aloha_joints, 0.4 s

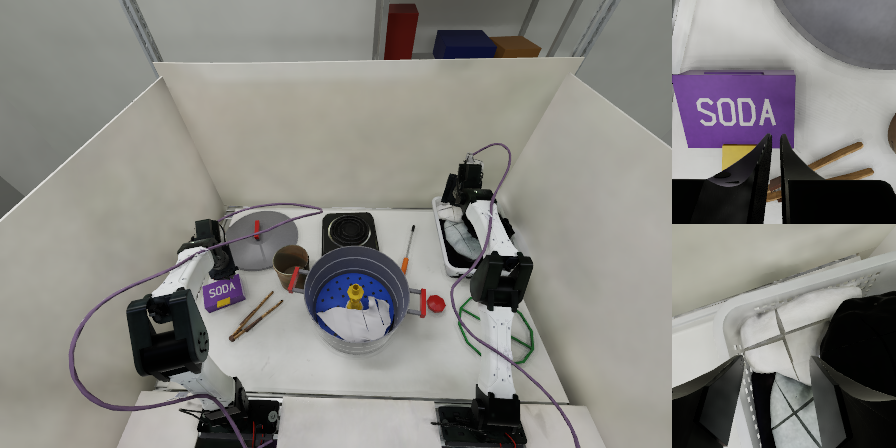R joints -2 144 143 -33 14 10, 657 -366 173, 78 -27 -56, -34 -94 -1, 55. L joints 15 98 72 -36 -4 -8, 367 415 105, 41 19 -89, 42 -91 0, 5. Camera -75 35 873, 65 4 -76, 3 -100 -2
[0.259, 1.715, 1.250, -0.636, -0.077, -0.147, 0.06, -0.040, 2.516, 2.493, -0.582, 0.245, 0.182, 0.64]

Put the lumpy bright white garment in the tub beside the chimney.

[0.259, 1.715, 1.250, -0.636, -0.077, -0.147, 0.06, -0.017, 2.582, 2.486, -0.587, 0.350, 0.263, 0.57]
